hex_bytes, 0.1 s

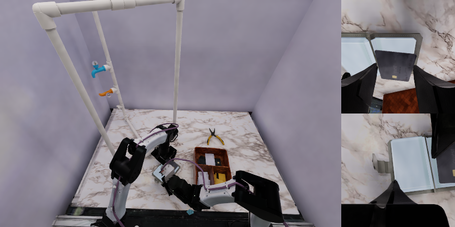R -27 801 285, -62 48 62, 70 0 71, 0. L -7 799 393, -3 100 -2, 64 4 77, 53. Camera 834, 1 71 71, 100 -1 0

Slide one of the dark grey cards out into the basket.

800800800800800800FFF80F83774C7BE83B850750
